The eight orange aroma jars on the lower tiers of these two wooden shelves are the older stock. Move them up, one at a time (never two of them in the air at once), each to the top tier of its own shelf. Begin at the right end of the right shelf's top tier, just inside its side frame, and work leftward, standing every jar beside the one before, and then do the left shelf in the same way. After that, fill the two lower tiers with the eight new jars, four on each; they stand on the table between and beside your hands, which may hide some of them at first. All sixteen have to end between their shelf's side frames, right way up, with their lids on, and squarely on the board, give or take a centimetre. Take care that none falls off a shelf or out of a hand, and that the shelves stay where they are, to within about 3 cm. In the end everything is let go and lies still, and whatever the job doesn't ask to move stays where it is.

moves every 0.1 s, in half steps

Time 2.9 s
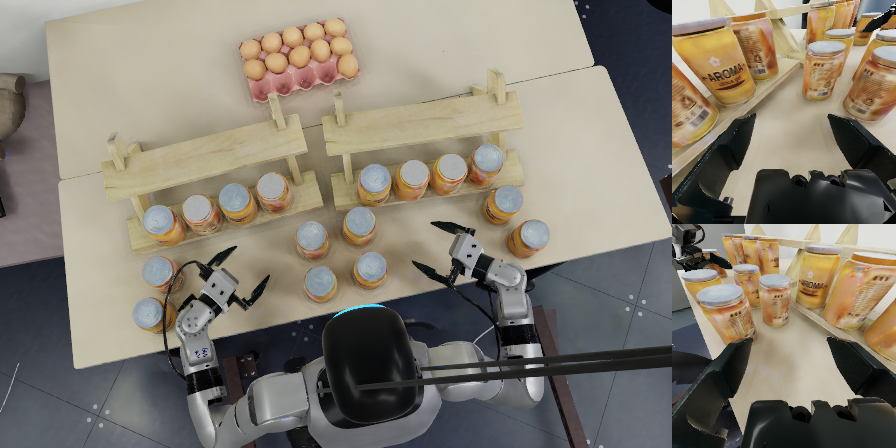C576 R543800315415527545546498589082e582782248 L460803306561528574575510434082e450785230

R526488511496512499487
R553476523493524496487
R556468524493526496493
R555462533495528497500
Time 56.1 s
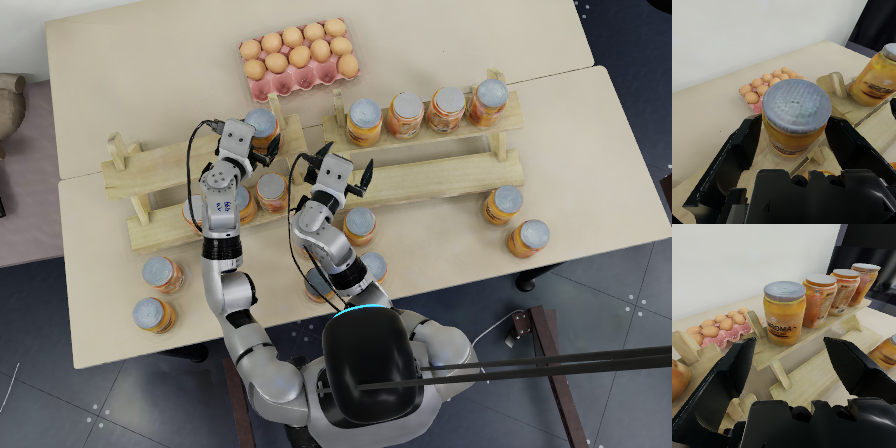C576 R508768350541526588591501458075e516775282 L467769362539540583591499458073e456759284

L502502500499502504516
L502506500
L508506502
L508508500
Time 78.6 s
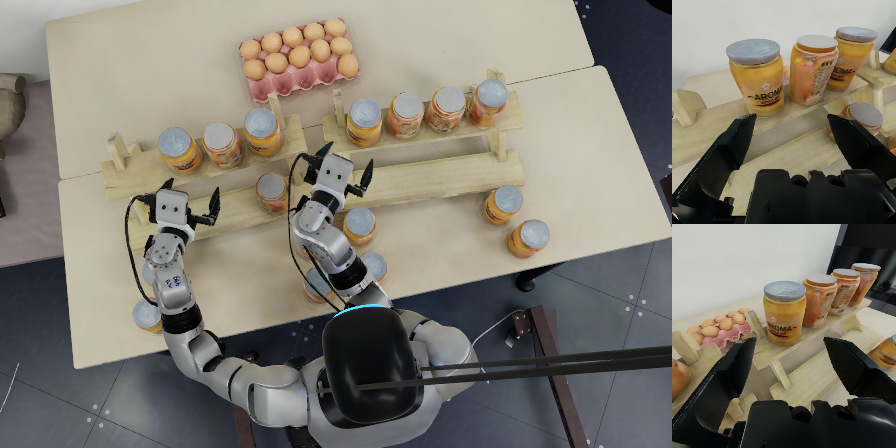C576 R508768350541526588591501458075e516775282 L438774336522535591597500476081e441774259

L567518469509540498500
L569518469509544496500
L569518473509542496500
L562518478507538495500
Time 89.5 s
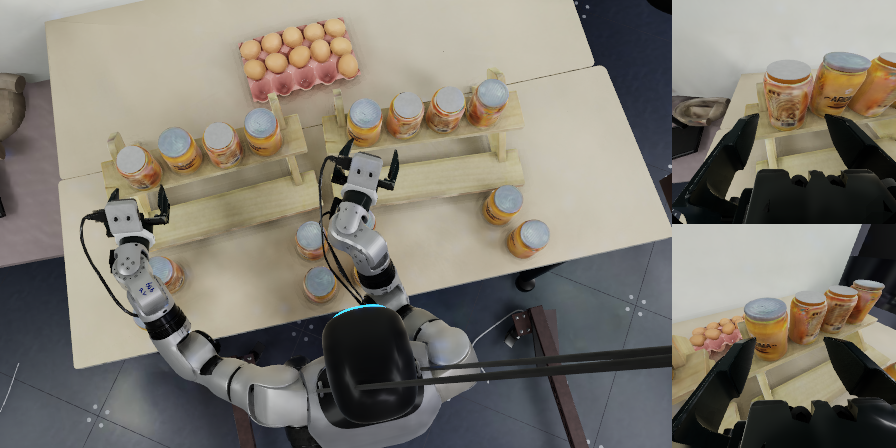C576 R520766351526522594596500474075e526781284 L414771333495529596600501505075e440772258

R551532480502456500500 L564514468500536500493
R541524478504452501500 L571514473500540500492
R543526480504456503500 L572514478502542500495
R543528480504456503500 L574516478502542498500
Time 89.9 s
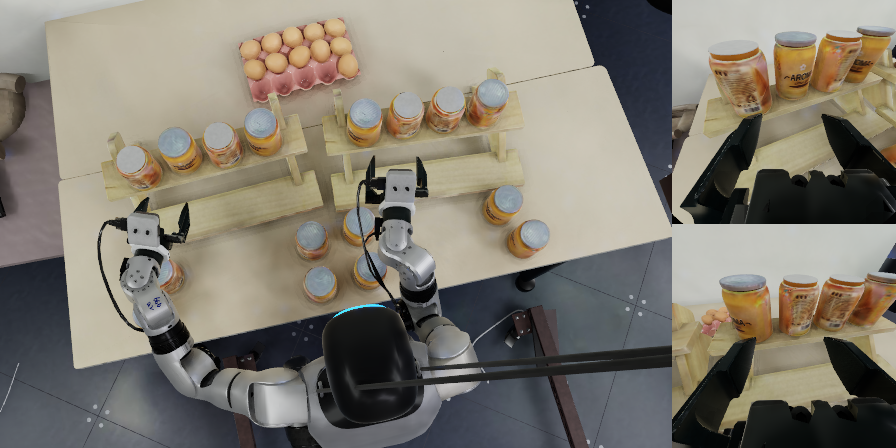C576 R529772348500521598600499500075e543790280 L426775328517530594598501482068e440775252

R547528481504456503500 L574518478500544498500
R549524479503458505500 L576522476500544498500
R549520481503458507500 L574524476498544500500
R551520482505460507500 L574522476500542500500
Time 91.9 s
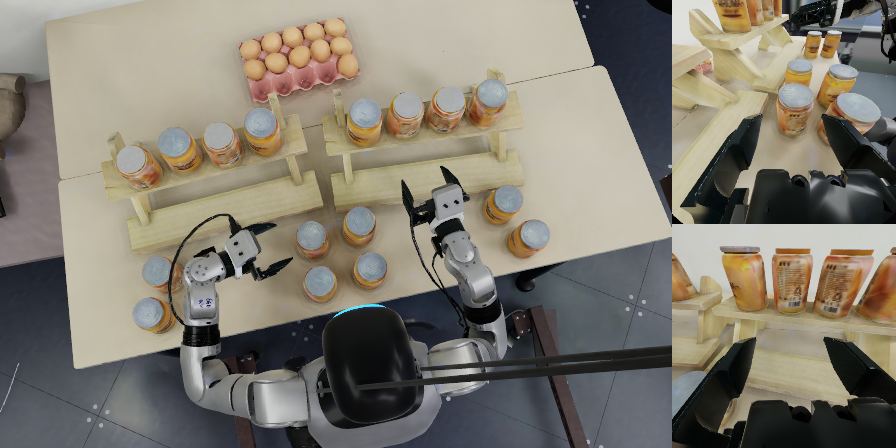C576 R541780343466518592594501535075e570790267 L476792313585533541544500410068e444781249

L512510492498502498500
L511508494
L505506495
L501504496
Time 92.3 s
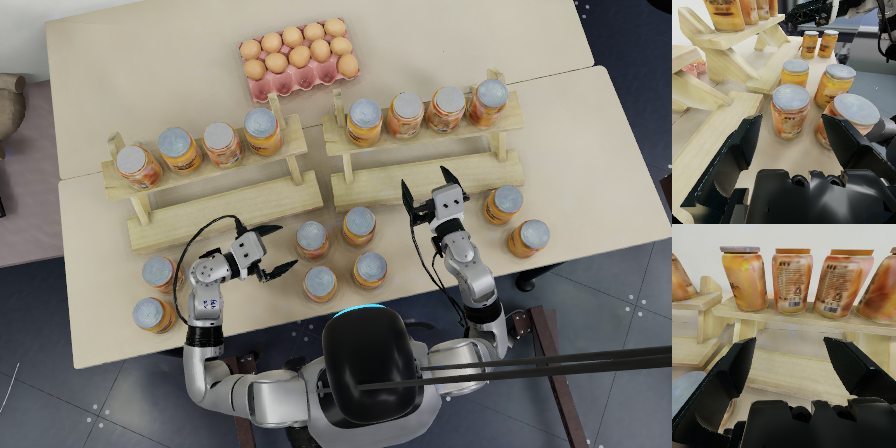C576 R541780343466518592594501535075e570790267 L479792313586533540542500409068e445782249

L496504497
L496502499
L496502499
L496502499
hold
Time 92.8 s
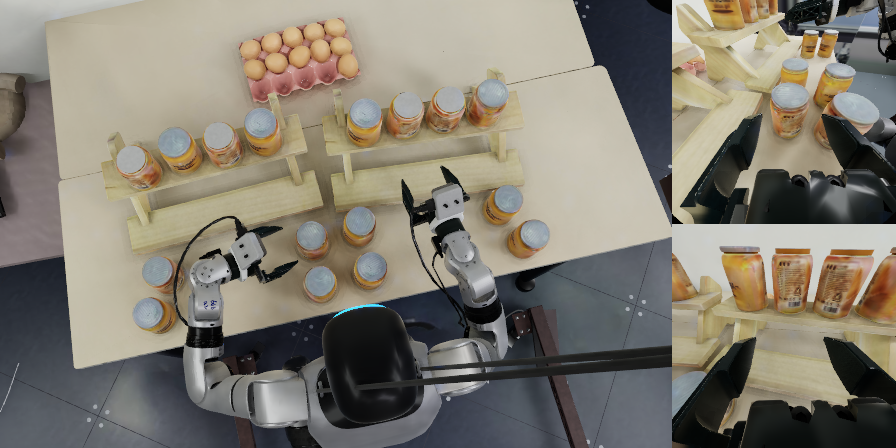C576 R541780343466518592594501535075e570790267 L478793312586533540542500409068e445782249

hold
hold
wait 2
L522518511
L545536521
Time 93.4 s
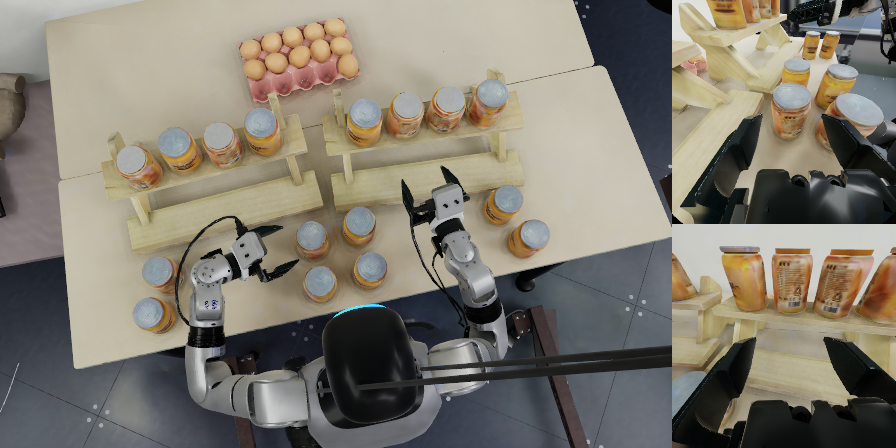C576 R541780343466518592594501535075e570790267 L480794313585532541543499410068e446783249

L539532518
L537532518
L541534520
L541532518
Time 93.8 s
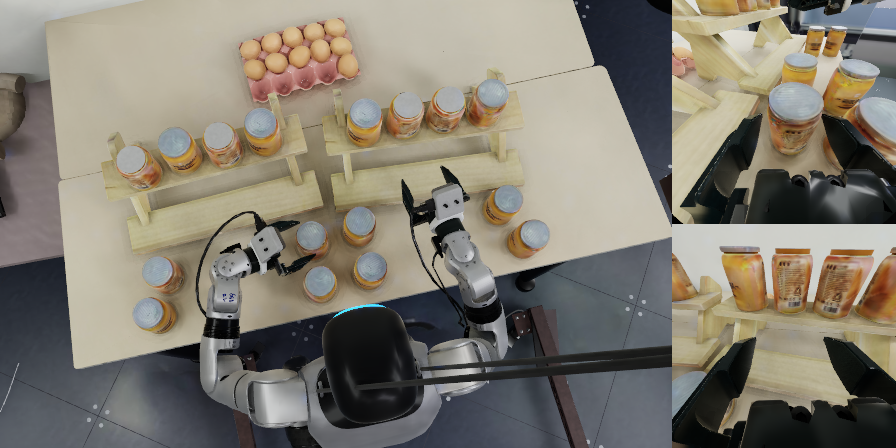C576 R541780343466518592594501535075e570790267 L487800317585532541544499410068e450786252

L530526512
L519516506
L515508505
L510502502502504502460
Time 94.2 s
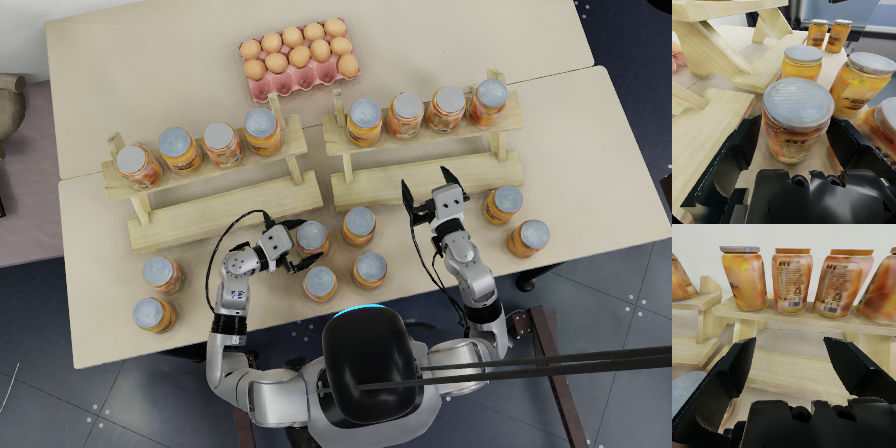C576 R541780343466518592594501535075e570790267 L490803318585533541544499410068e452787254

L508500502502504502460
L504500501502504502460
L504500501502502502460
L504500499502502502460
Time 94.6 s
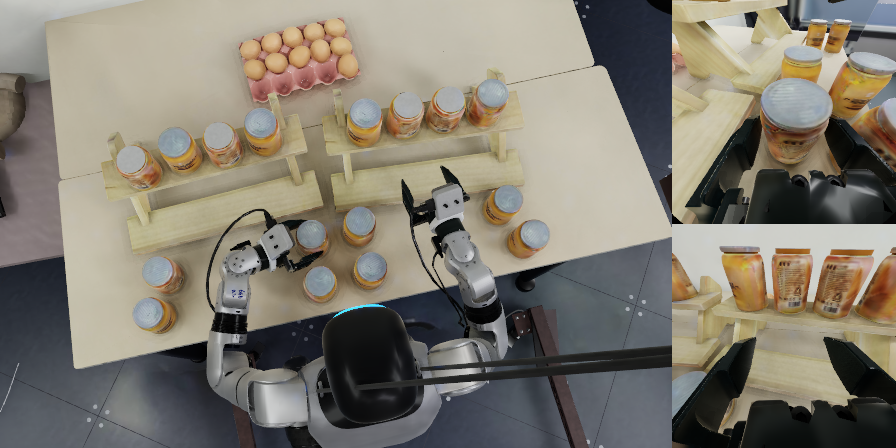C576 R541780343466518592594501535075e570790267 L490803319585533540543499410064e452787254

L504478499
L504456499
L504420501
L505392503503502495490
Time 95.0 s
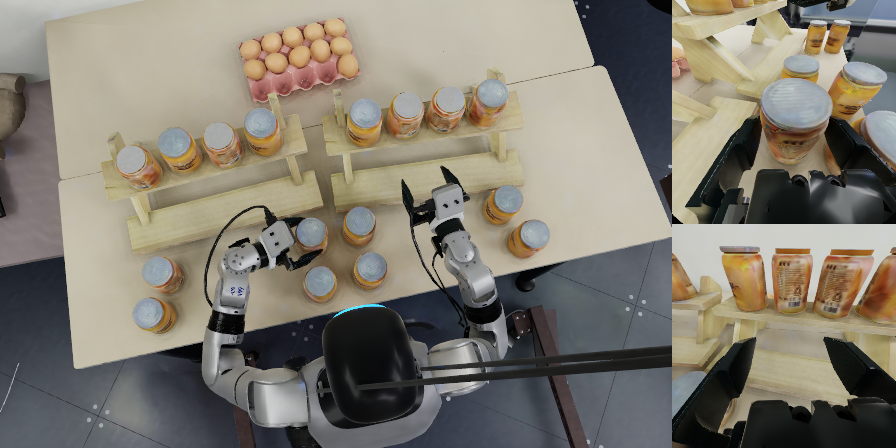C576 R541780343466518592594501535075e570790267 L490796319584536540543500410064e450785256

L504422501503502495490
L505462497
L502486498
L502488498
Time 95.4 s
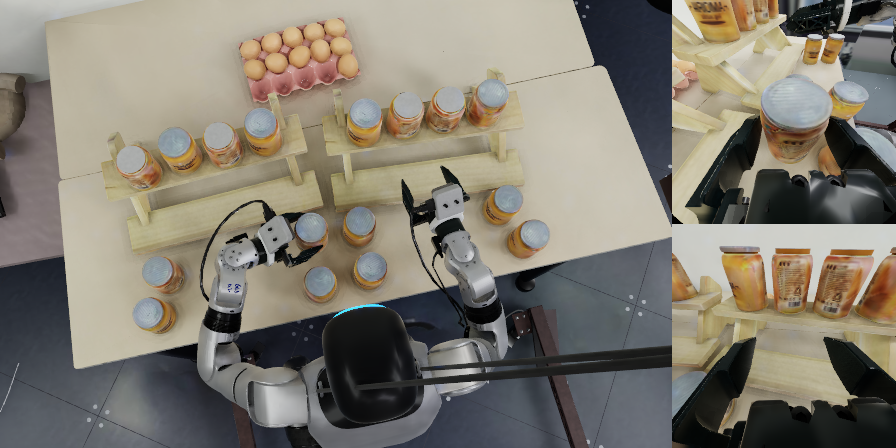C576 R541780343466518592594501535075e570790267 L490790319585535540543499410064e449783258

L502488500
L502488500
L502492500
L502494500
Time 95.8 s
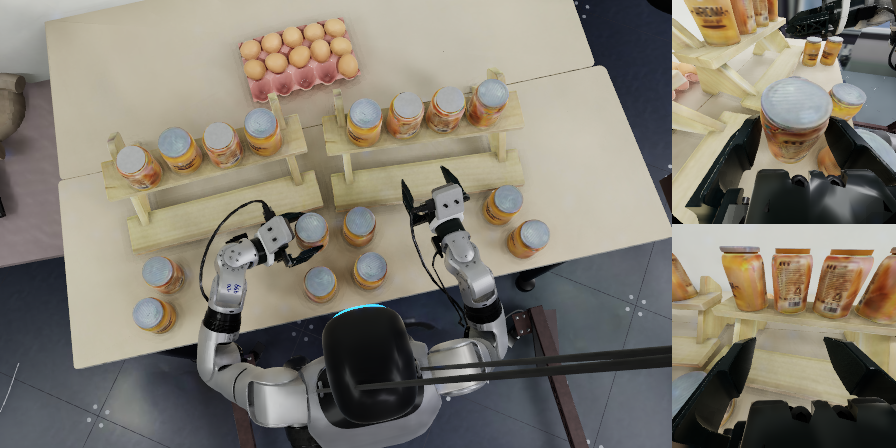C576 R541780343466518592594501535075e570790267 L491789318585534540543499410064e449783258

L500496500
hold
hold
hold
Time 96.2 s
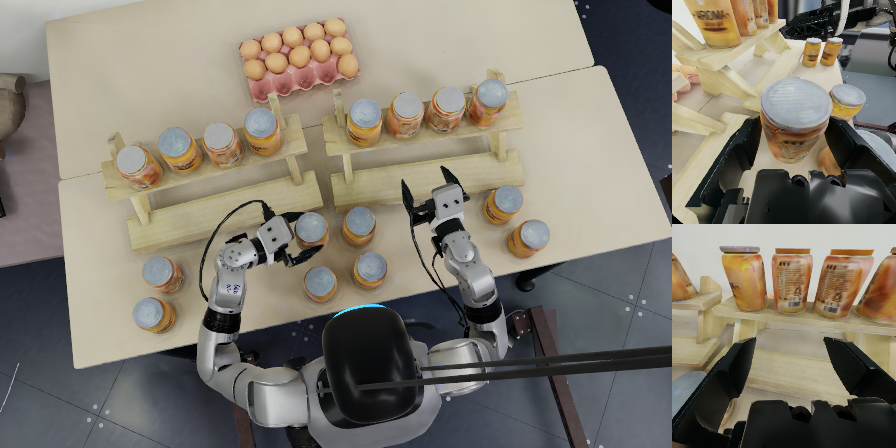C576 R541780343466518592594501535075e570790267 L491789319585534540543500409064e449783258

hold
L481500525500494500490
L462500547500490500490
L454504554500488500490
L452508556498476502490
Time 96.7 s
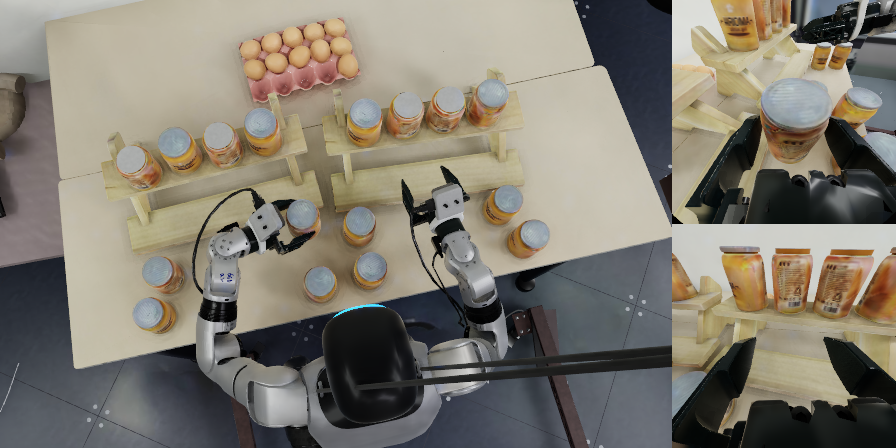C576 R541780343466518592594501535075e570790267 L486788326584532544547500412064e449781261

L450508557498466502490
L465506542498472502490
L466506538498474502490
L468506536500474502490
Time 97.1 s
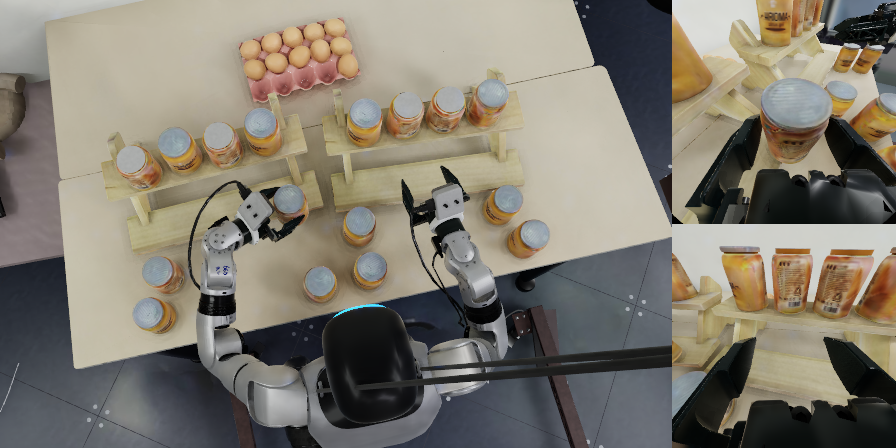C576 R541780343466518592594501535075e570790267 L480788332577533555559499419064e449781263

L465504540500472502490
L471506533500478502490
L476506528500486502490
L481506523500492502490
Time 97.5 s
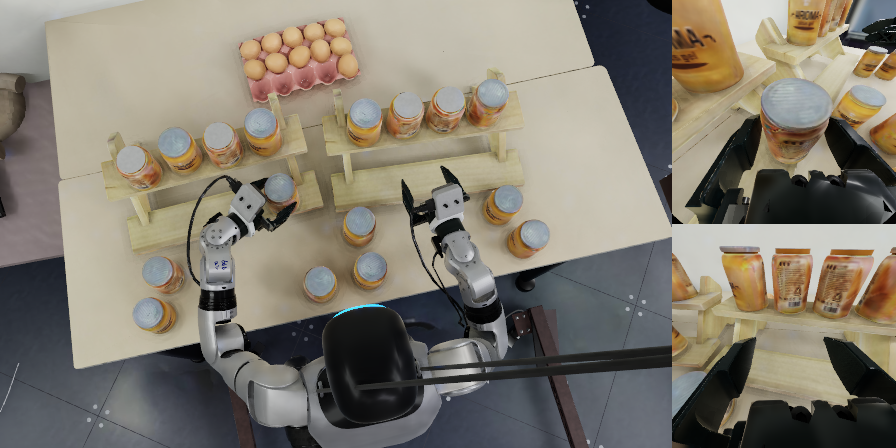C576 R541780343466518592594501535075e570790267 L476789338569533565569498428064e450781265

L484504519502494502490
L492510511
L497514505
L499516504
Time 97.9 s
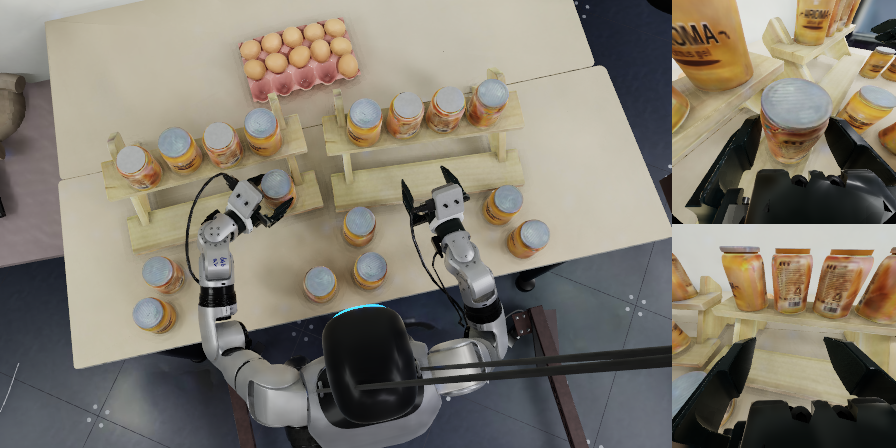C576 R541780343466518592594501535075e570790267 L474790340567532567571499429064e451780266

L498520502
L500516498497500504520
L502510498497500504520
L502508498497502504515
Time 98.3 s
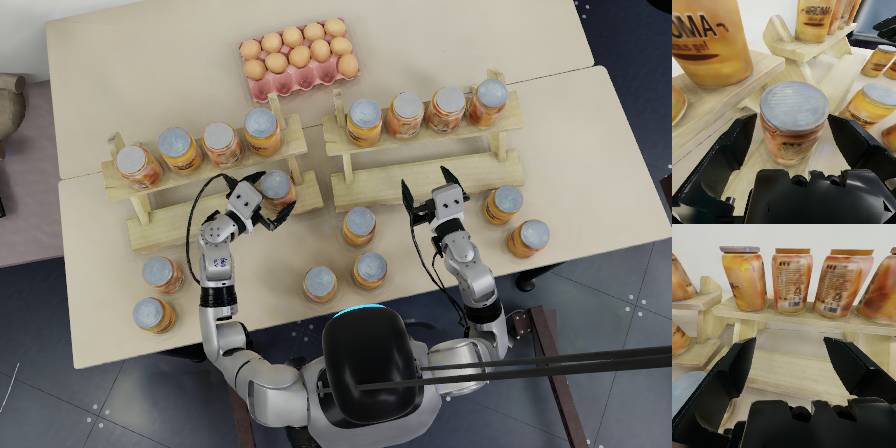C576 R541780343466518592594501535075e570790267 L474791340567531567571500429081e451781266

L500510498
L500510498
L500512498
L498510498
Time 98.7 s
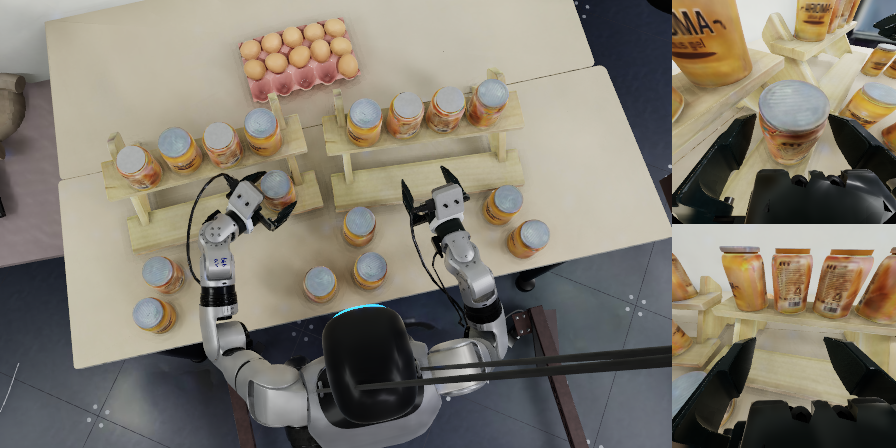C576 R541780343466518592594501535075e570790267 L474791340567532567571500429081e451781266

L498506498
hold
hold
hold
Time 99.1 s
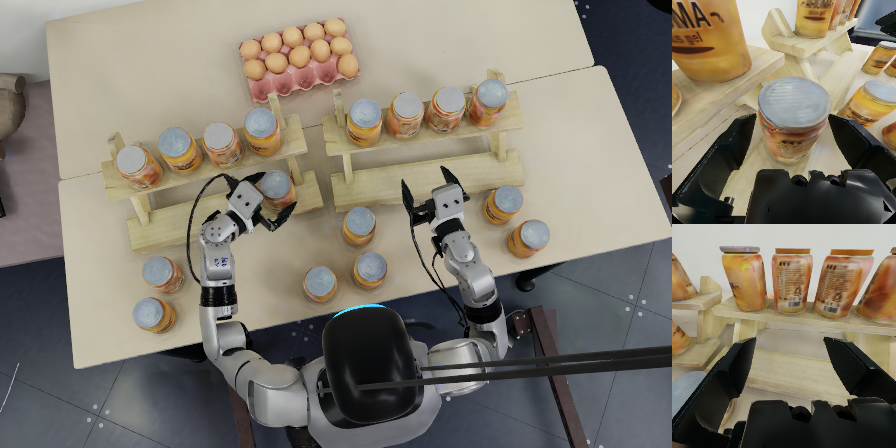C576 R541780343466518592594501535075e570790267 L474792340567533566571500429081e451780266

hold
L478470479
L457440459
L457430438500506500500
L475436430498514498500
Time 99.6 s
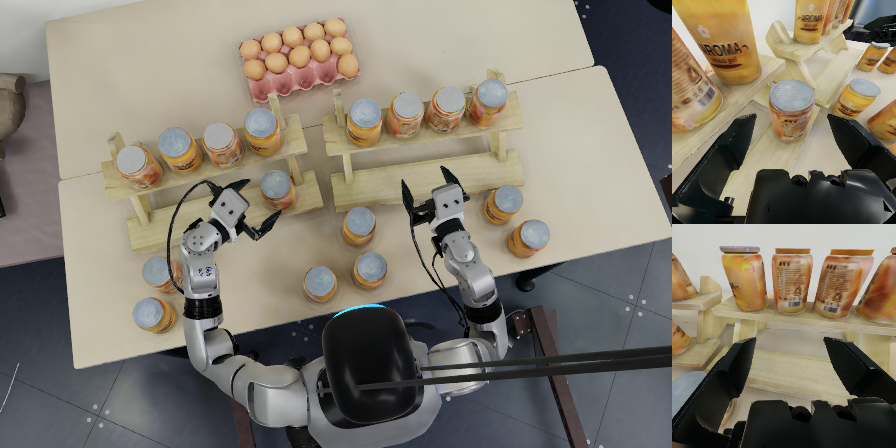C576 R541780343466518592594501535075e570790267 L467784333566537565569502428081e445778261

L501466425496524499500
L522490423495532503500
L523500447496524501500
L526504450497526504500
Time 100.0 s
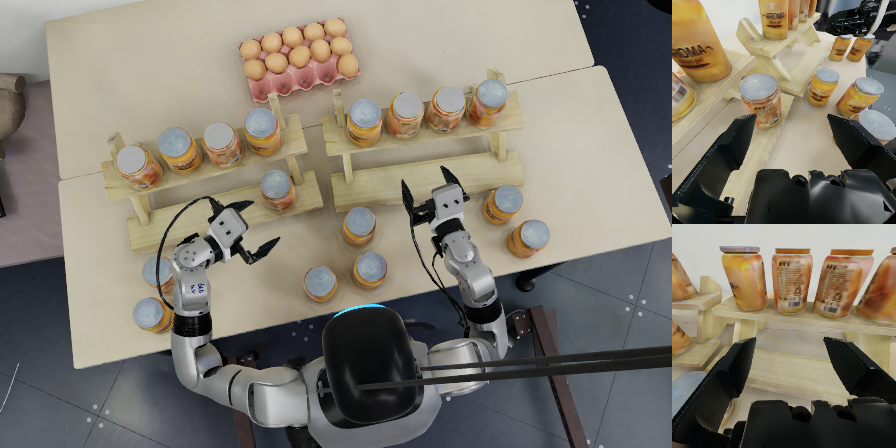C576 R541780343466518592594501535075e570790267 L468782322574541554559501419081e441776256

L530512441495528503500
L524512452497522504500
L528512451497526504500
L532518443497530505500
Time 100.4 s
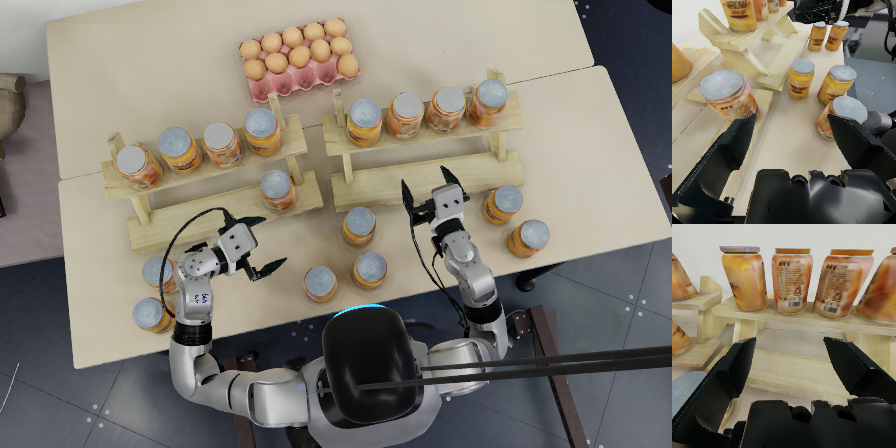C576 R541780343466518592594501535075e570790267 L473784313579544542546501411081e440776252

L526518452497524505500
L527516455497522505500
L526516454497522505500
L524518452497522505500
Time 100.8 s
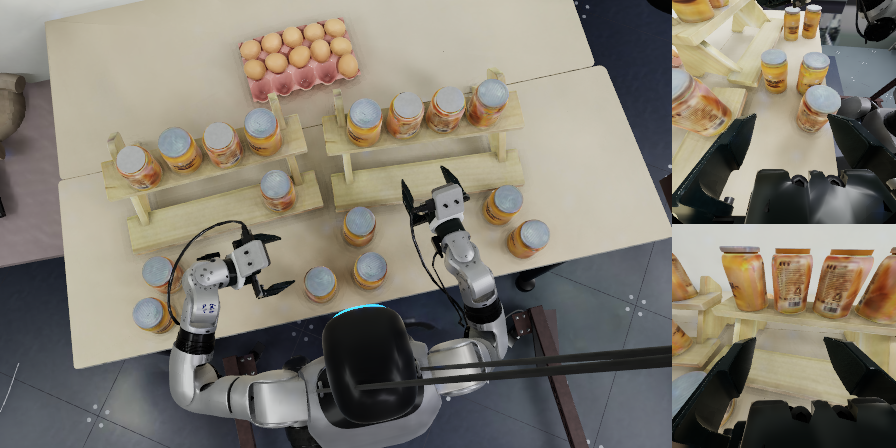C576 R541780343466518592594501535075e570790267 L478788303583549526530500404081e440776248

L520514459499518504500
L515512466499512504500
L511510474500508502500
L509508477498506502500
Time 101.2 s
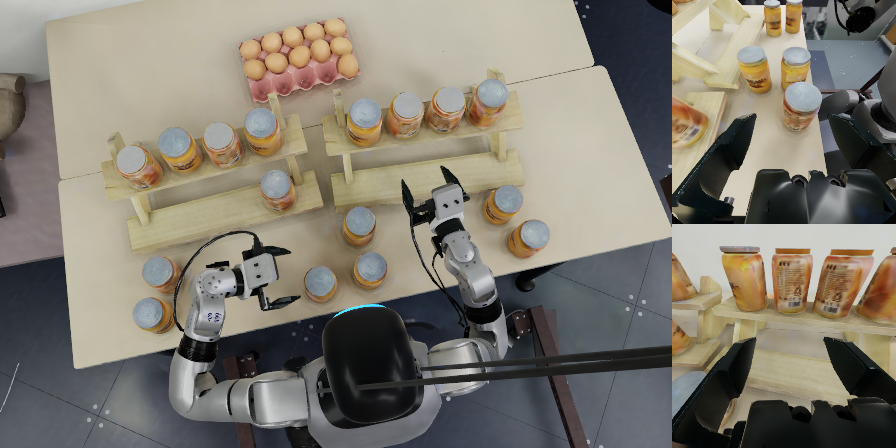C576 R541780343466518592594501535075e570790267 L481790298584551519522500402081e440776245

L507508483e495492487
L505508485498504502500
L507506485
L509504484498504498500
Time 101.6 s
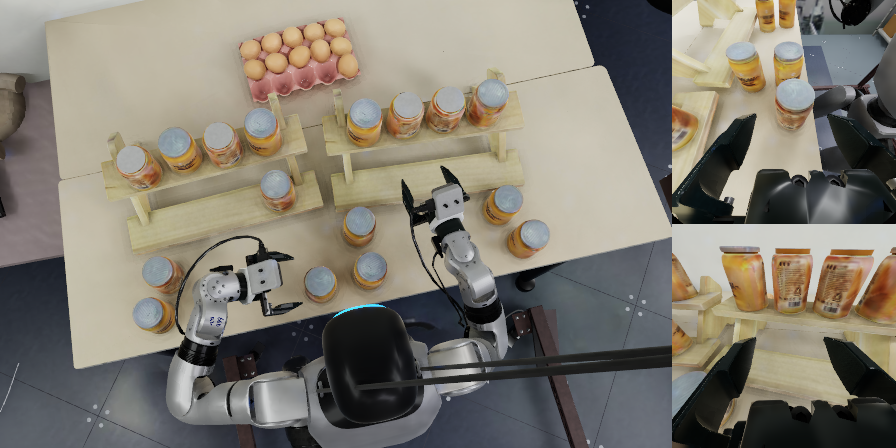C576 R541780343466518592594501535075e570790267 L483792295583553516518501402081e439775243

L507504485
L504502491
L501502496
hold
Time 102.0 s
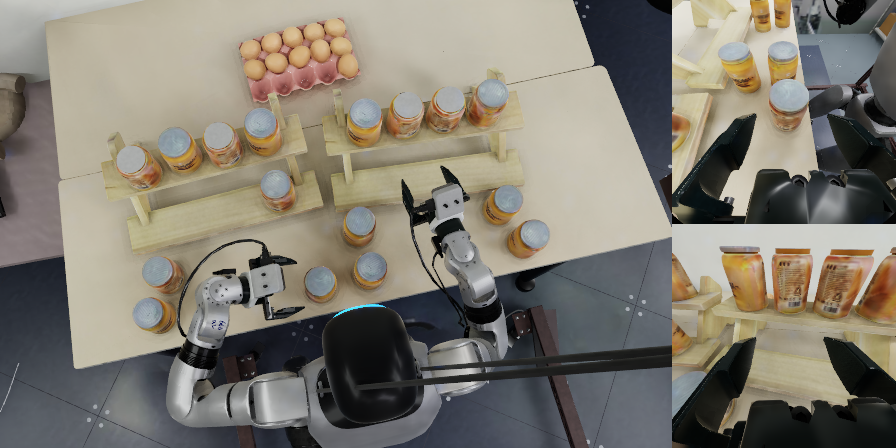C576 R541780343466518592594501535075e570790267 L484792293583553515517501401081e439775242

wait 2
L517520505
L538540512
L549552512
L547554511
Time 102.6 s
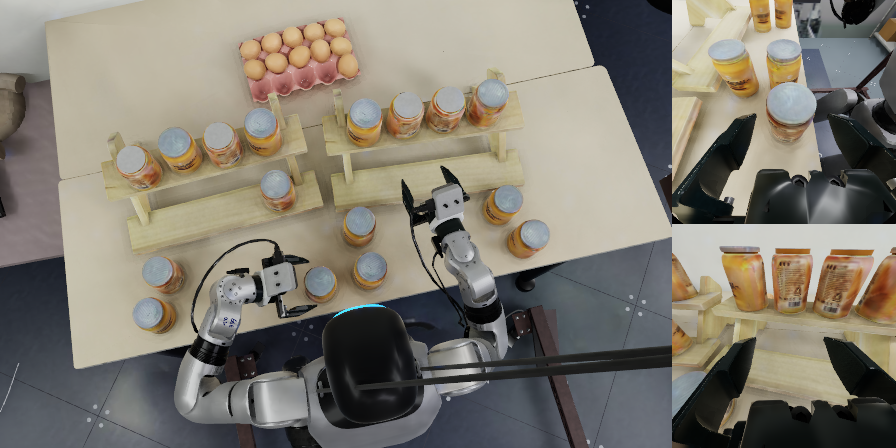C576 R541780343466518592594501535075e570790267 L490798295585551515518499402081e442779244

L537542507
L527532506
L516520503
L510512502
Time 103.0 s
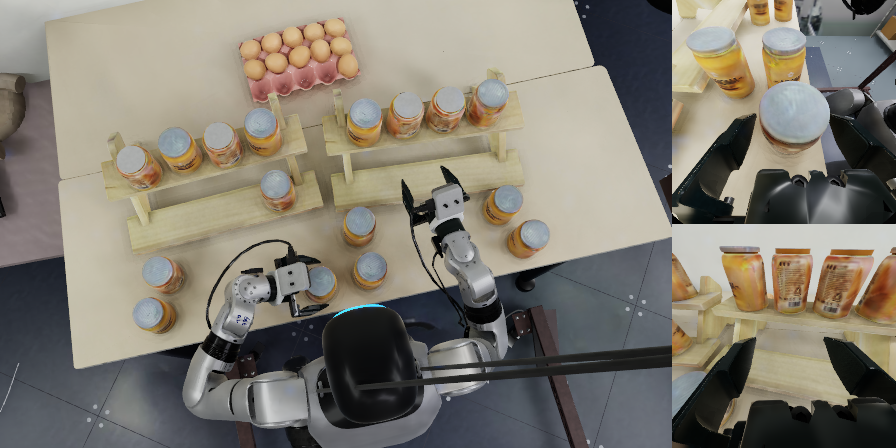C576 R541780343466518592594501535075e570790267 L495803295584552515518499402081e444782246

L505506503502500500460
L504502503502500500460
L502502502500500500460
L502502500500500500460
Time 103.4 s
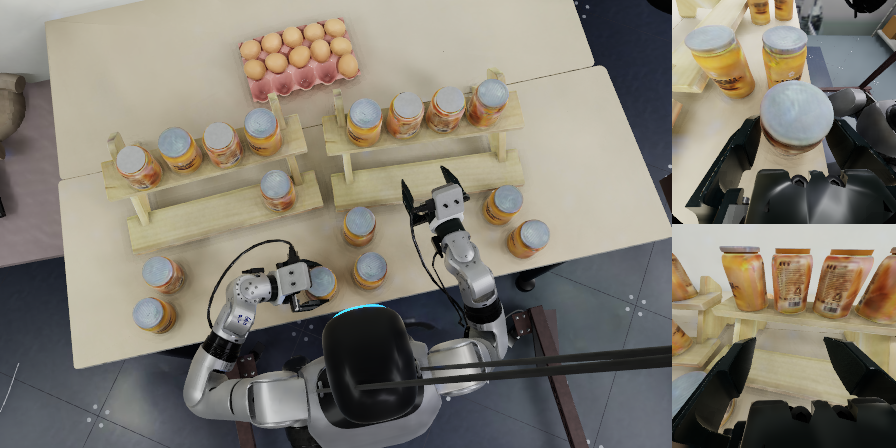C576 R541780343466518592594501535075e570790267 L495803296584552515518499402064e444782246

L502500500500500500460
L502500500500500500460
L502480500
L500458500
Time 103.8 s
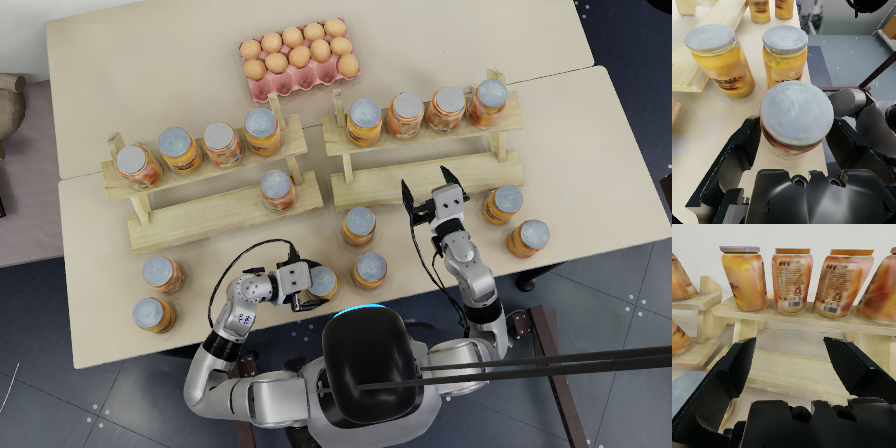C576 R541780343466518592594501535075e570790267 L495802296583553515519499402064e444781247

L500422500
L504398499
L505428495
L502468492
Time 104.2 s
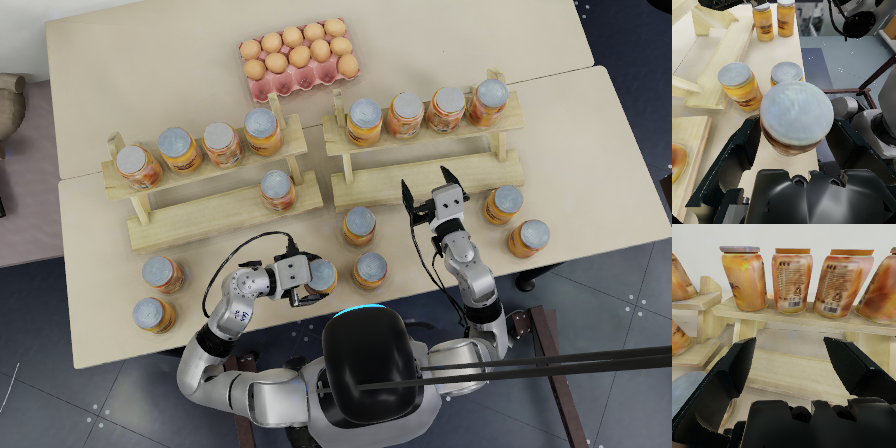C576 R541780343466518592594501535075e570790267 L495789296583553516518500402064e442778252

L499492494
L500494498
L500494498
L500494498
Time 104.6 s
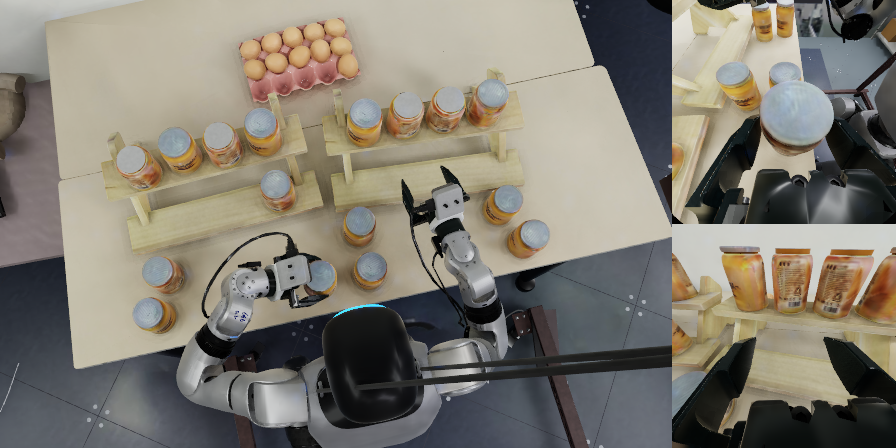C576 R541780343466518592594501535075e570790267 L495789296583553515519499402064e442778252

L500496498
hold
hold
hold
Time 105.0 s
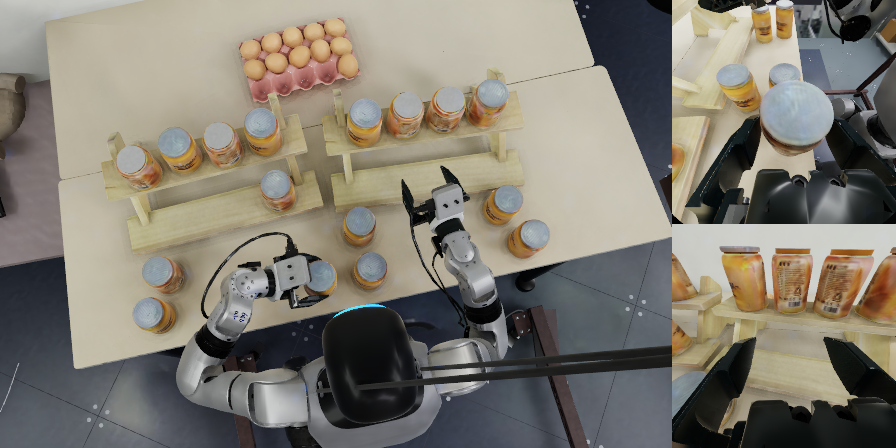C576 R541780343466518592594501535075e570790267 L495789296584553515518500402064e442778251

L474500517500488500490
L450500537500476500490
L442500544502474500490
L440496547502472500490
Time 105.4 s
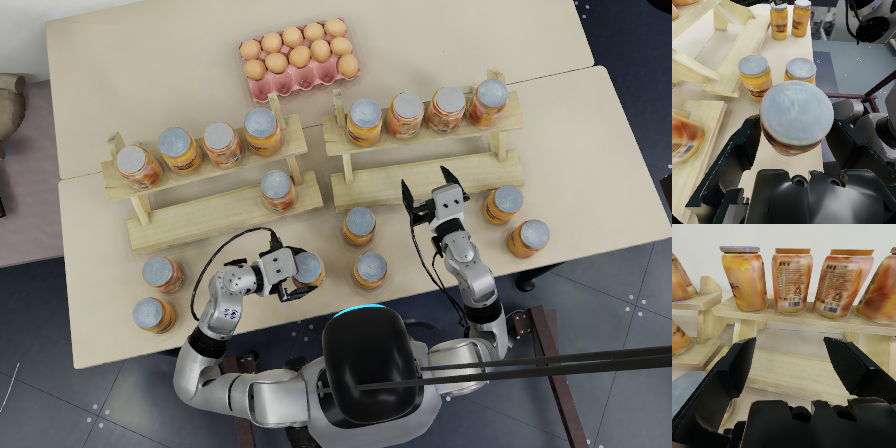C576 R541780343466518592594501535075e570790267 L488789301582552524529499404064e441777250

L435498550502470500490
L440498545502472500490
L440498547502472502490
L435498550502470502490
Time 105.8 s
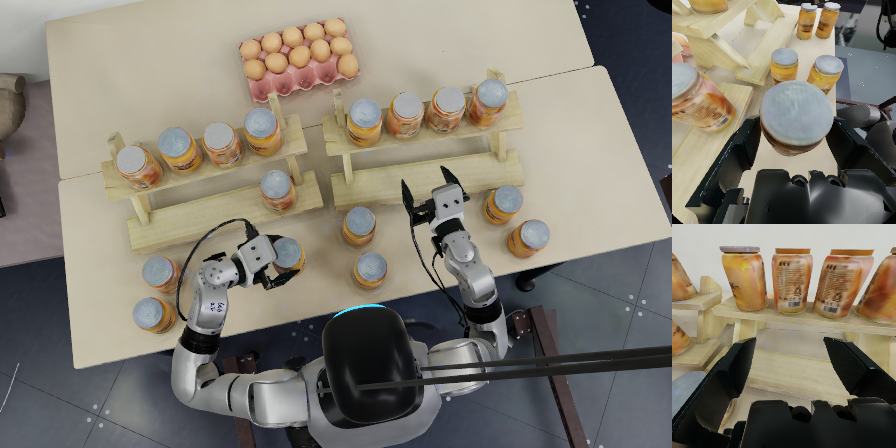C576 R541780343466518592594501535075e570790267 L479788308578551537544498410064e440776250

L442498547502472502490
L439498551504470503490
L436498556504468503490
L443498552504472503490
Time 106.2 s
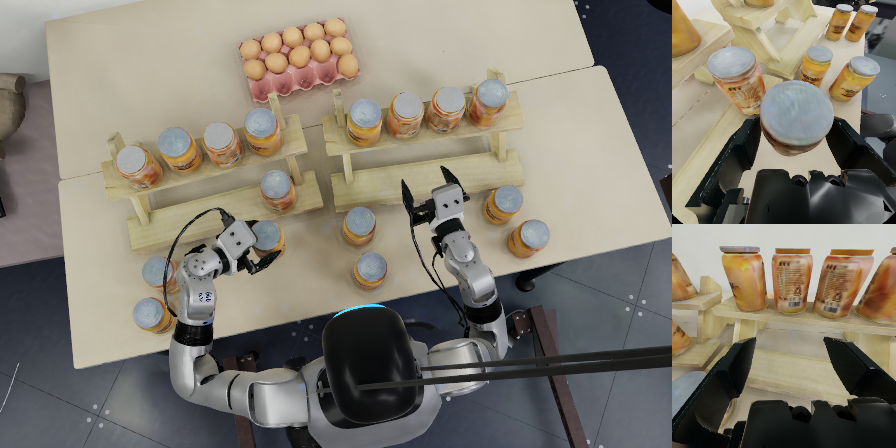C576 R541780343466518592594501535075e570790267 L469788316570552549558498419064e440775252

L446498555502472502490
L445500560502470502490
L451502553502472502490
L458506549500476502490
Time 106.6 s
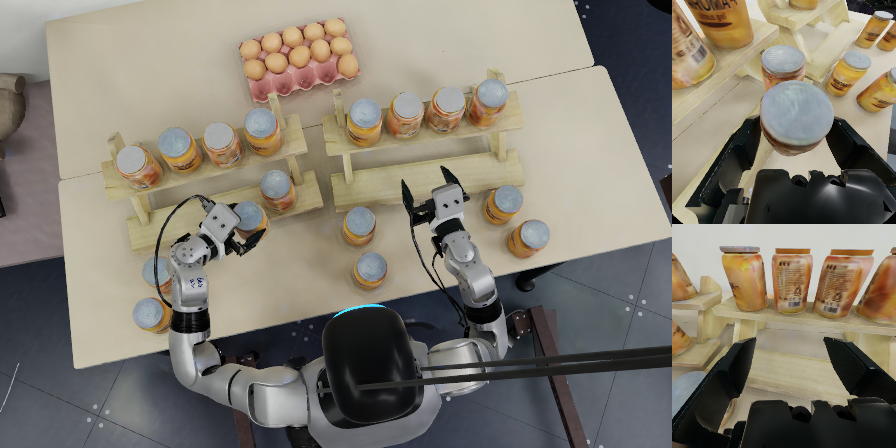C576 R541780343466518592594501535075e570790267 L461788325562551560571498429064e441774257

L466504546500480502490
L469502545500482502490
L478504528499488504490
L485502525501494504490
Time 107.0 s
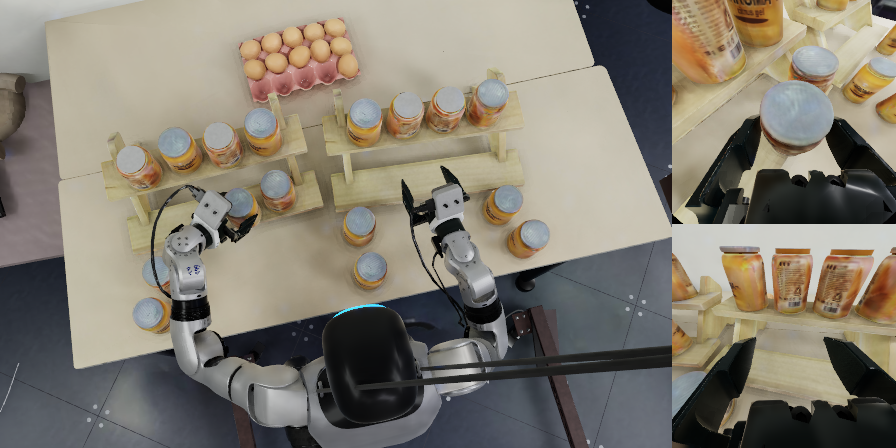C576 R541780343466518592594501535075e570790267 L456789332556552565577497436064e442774261

L489498524
L489498526
L492498519
L496504511
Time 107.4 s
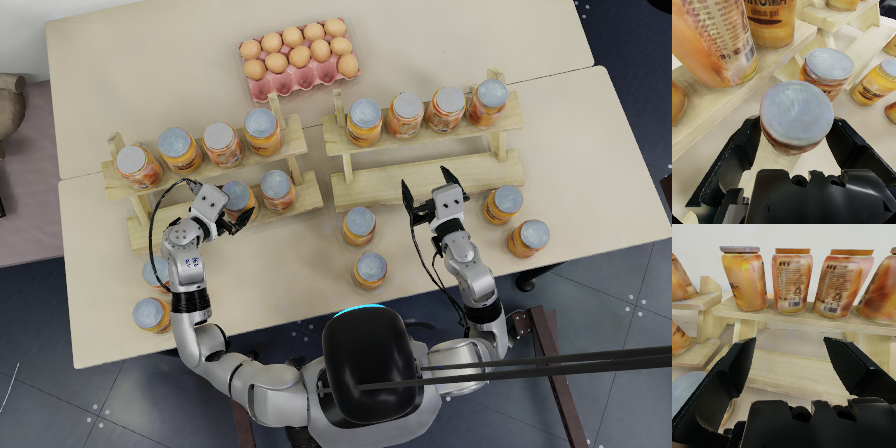C576 R541780343466518592594501535075e570790267 L455790335555552565577498436064e443773264

L499508506
L499508506
L499510504
L500506502502500502519
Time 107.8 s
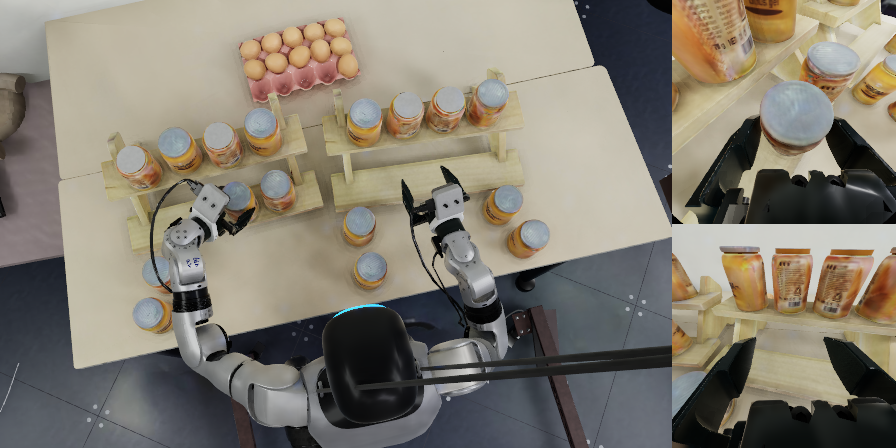C576 R541780343466518592594501535075e570790267 L455792335556551565577498436065e443773264

L502502502500500502519
L500502502500500502516
hold
hold
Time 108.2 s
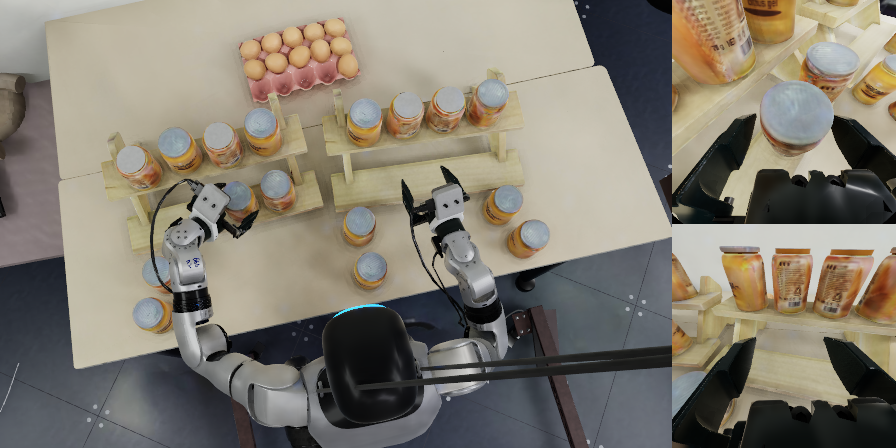C576 R541780343466518592594501535075e570790267 L455792335556551565577499436081e443773263

hold
L480472478
L462442454502500500500
L455436438502496498500
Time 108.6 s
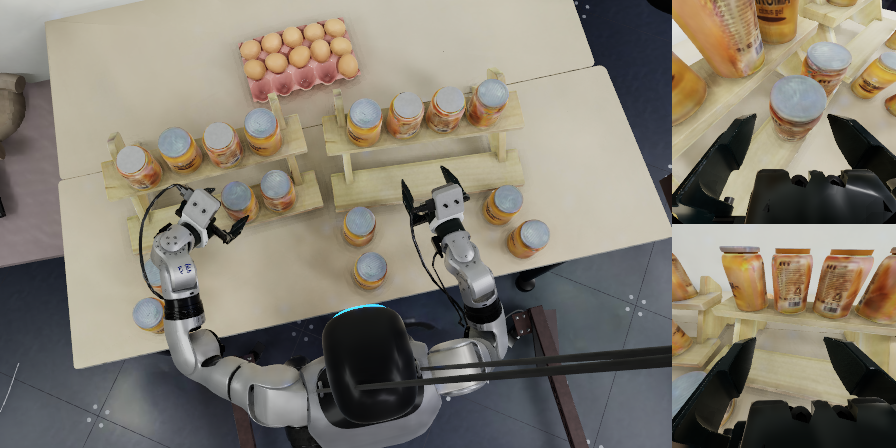C576 R541780343466518592594501535075e570790267 L450787330553553566578500437081e440771260

L462448437503492496500
L471464449500492498500
L470478447500486498500
L465490440500478500500
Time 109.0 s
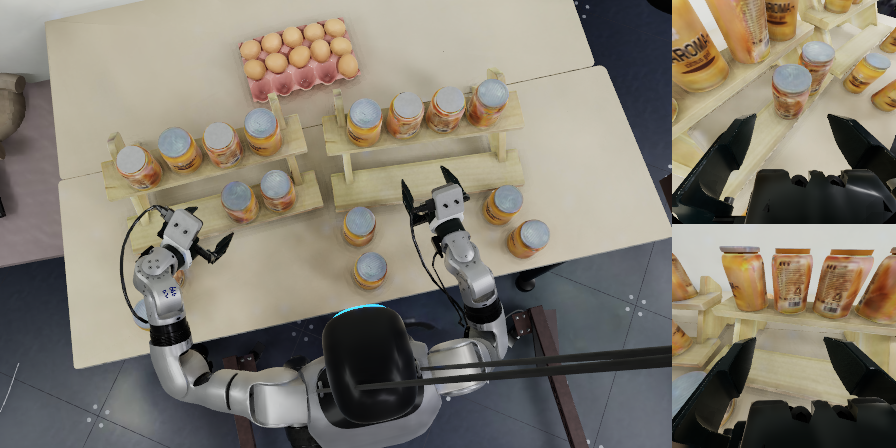C576 R541780343466518592594501535075e570790267 L444783320549554569582499443081e437770250

L462494437500476500500
L461488441502476502500
L457488438502474502500
L459490439502474502500
